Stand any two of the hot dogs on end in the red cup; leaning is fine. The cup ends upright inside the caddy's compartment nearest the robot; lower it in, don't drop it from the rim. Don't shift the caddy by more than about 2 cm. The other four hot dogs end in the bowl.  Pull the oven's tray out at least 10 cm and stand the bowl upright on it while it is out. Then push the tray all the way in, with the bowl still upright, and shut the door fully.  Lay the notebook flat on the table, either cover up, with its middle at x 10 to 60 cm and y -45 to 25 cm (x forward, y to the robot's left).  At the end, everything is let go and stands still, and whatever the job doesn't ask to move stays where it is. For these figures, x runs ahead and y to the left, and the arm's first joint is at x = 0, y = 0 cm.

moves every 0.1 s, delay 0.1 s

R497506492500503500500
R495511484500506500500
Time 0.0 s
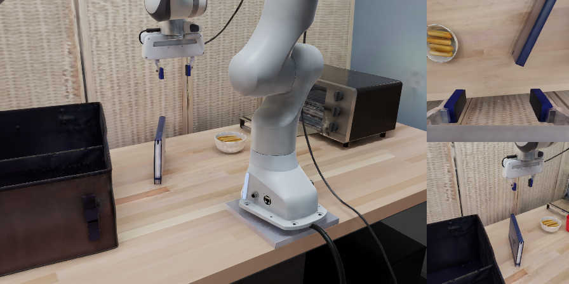C521 R469571574501600501590499543080e533465486

R489523466500512500500
R484532453500517501500
R481538442500521502500
R480541436500523502500
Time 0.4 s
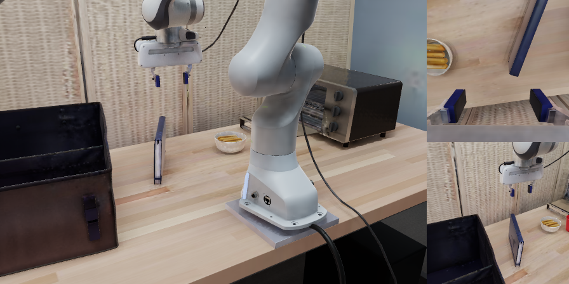C521 R466577565502600500594498533080e532465486

R483539438500522502500
R484538441500522502500
R489535457500517503500
R492534472500512502500
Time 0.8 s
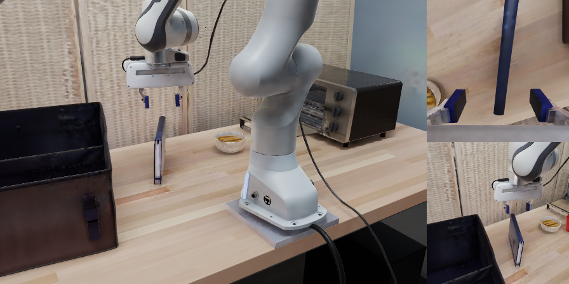C521 R460591546502600500599498511080e530465485

R496535487500507502500
R497536495500505502500
R497534498500504501500
R497532499500503501500
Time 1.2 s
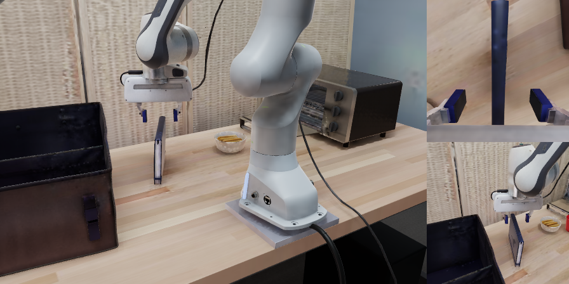C521 R460600542501600500600499506080e525466488

R498525500
R498519501
R499510501
R499504502
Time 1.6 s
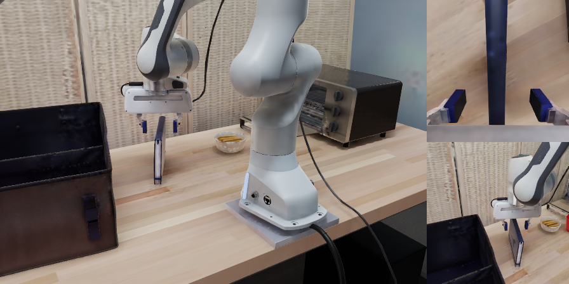C521 R459607542500600498600500505080e521467494

R499501502
R499499503
R499499503
R499499503
R499499503
R499499503
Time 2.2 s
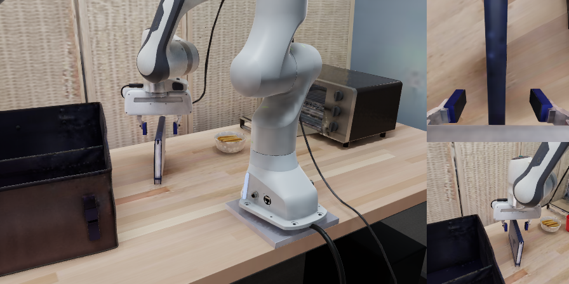C521 R459607542500600499600500505080e520467494

R500499502
hold
hold
hold
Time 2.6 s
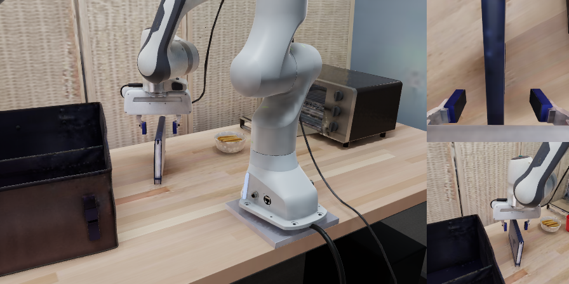C521 R459607542500600500600500504080e520467494

R501500501500500500460
R501500501500500500460
R501500501500500500460
R501500500500500500468
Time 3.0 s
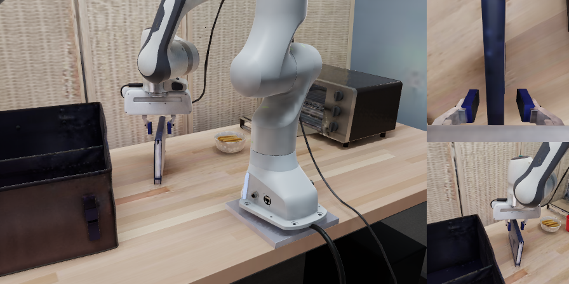C521 R459607542500600500600500504034e520467494

R501500500500500500481
R501500500500500500494
R501500500500500500495
R501500500500500500495
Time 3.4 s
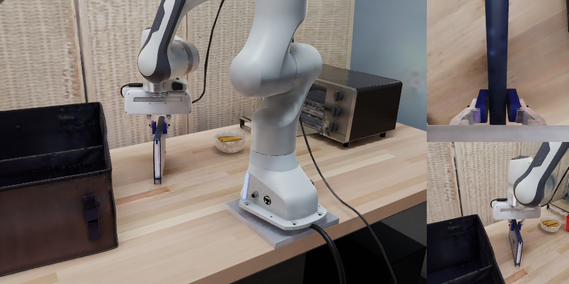C521 R459607542500600500600500504021e520467494

R501500500500500500495
R502492499500501499505
R503483497500503498500
R509480491500512494500
R515478484499519490500
R519478480499525487500
R521479479499527486500
